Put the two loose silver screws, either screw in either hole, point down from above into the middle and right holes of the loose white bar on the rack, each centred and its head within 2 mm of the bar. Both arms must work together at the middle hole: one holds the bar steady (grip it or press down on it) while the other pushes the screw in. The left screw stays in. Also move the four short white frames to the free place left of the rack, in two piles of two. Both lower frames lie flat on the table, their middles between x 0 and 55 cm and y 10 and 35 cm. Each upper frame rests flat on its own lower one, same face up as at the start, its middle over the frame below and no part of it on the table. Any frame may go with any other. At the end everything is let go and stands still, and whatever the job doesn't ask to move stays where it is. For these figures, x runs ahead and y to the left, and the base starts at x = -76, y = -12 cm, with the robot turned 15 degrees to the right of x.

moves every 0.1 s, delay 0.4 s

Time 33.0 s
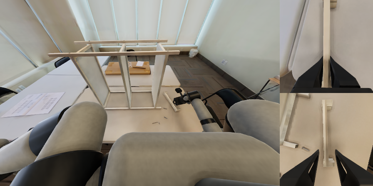C545 R583649369486587547596501528046e588597266 L348666313488587548598501522016e413567256

Re504496500 L504503500
L505504500
L505503499
L505503499
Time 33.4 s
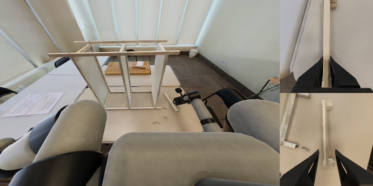C545 R583649369486587547596501527046e588597266 L346666314488586549597501522016e414569257

L503501500
L503501500
L503501500
L502501500
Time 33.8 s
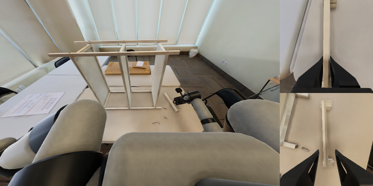C545 R584649369486587547596501527046e589597266 L346666314488586549597501522016e415569258

R500502500 L501500499
R499505500 L501499499
R498512499
R498517499
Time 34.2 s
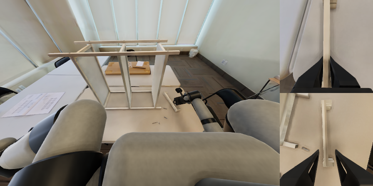C545 R584649369486587547596501527046e589597266 L347666314488586549597501522016e415569258

R498522499 L500499498500500500532
R497523499 L500499498500500500532
R497522498 L499498498499500500526
R497519499500500499500 L496495500500500501506
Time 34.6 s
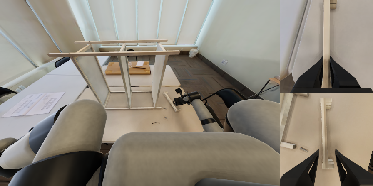C545 R584652369486587547596501527046e589597266 L347666314489586550597500522016e415569258

R498513499 L496495501
R497508500 L497496500
R499503501 L498491501
L498487500
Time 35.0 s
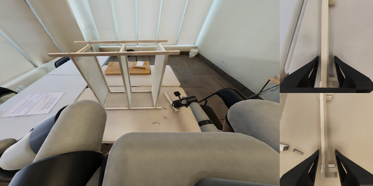C545 R584661369486587547596500527046e587598266 L348668314490586549598499522045e415569257

R498499501500500500460 L499474500
R498499501500500500460 L500464497498501501500
R498499500500500500470 L519466507496511501500
R499499500500500500486 L535472519495518502500
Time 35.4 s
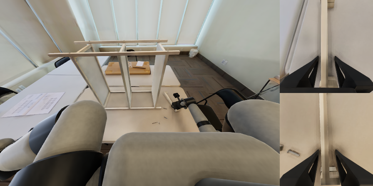C545 R584665369487588546596500527046e586598266 L349666315491586550598498522045e413566256

R499498500500500500486 L553487524496521500500
R499498500500500500486 L559497521496522499500
L558499518497521500500
L559499517497520499500
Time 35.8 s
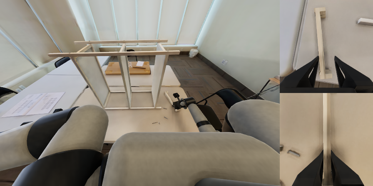C545 R583665369487588546596500527016e585598266 L355654317496588548599498512045e408552253

L559499514497520500500
L561499512498521499500
L564499510499521499500
L564499508500520499500
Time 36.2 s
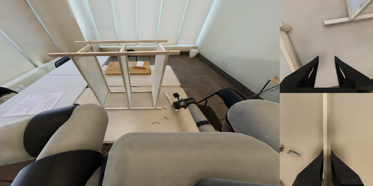C545 R583665369487588546596500527016e585598266 L381654326514590542598494481045e407546254

R500493500 L566497507500520499500
R500487500 L564496506500520499500
R502472498501499500490 L565493506501520498500
R503459496501497500490 L566492505501519498500
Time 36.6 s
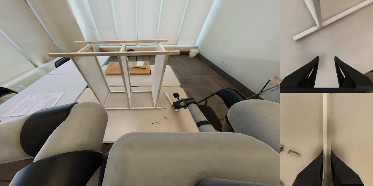C545 R583665369487588546596500527016e585598266 L406654330525590534588493453045e408545255

R512469472501485500490 L566491502501519498500
R519486449500474500490 L566490502502519498500
R522505431497470498490 L565488501503519498500
R514508430496469498490 L566486500503519498500
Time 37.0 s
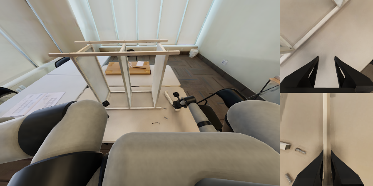C545 R582658367486588546596500528016e588598263 L432653332536590526571492430045e408549256

R497503439497468499490 L565484498503519498500
R489502445498469499490 L565483498504519498500
R465505457497470500490 L565483496504519498500e513523510
R447509466497472500490 L565482495504519498500
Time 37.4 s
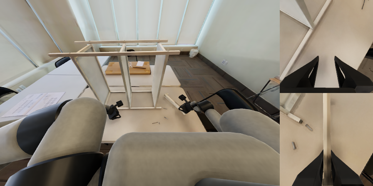C545 R589652349472587540581500558016e605589247 L459649332543589517549492413045e410555257

R435504487499476501490 L562483495504517498500
R439499505500482500490 L556485496505516498500
R441495518502484498490e492505540 L538488499504511499500
R442495522503485498490 L525491501503507499500
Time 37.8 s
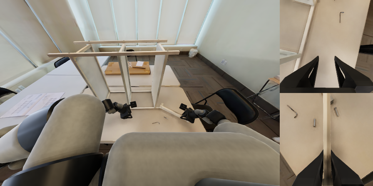C545 R581654330459588524551500586016e613580237 L485644329549587507523495403045e415564261

R447494515503483499490 L509495503502503501500
R448493505502480502490 L502498502e501493506
R466490504501484502490 L499499502e499492506
R483490506501489501490 L498498504
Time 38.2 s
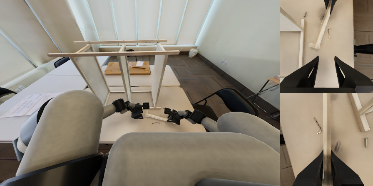C545 R553658327455589510524502597016e612580247 L505640327552585501503499400045e420570266

R496493506501495500490 L499497504
R500496503 L500498502
L500498502
L500498501
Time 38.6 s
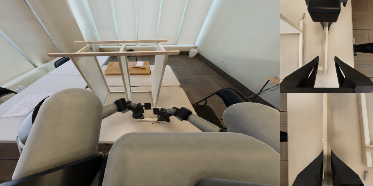C545 R535656328452588500501501600016e606584256 L506640326551586500501499400045e421569268

hold
hold
hold
hold
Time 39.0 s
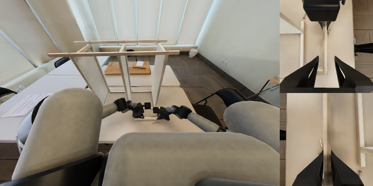C545 R535655329453588500498499600016e606584258 L506640327551586501501500400045e421569268

hold
L501502500
L501505501
L501513501
L505518501
L506523501
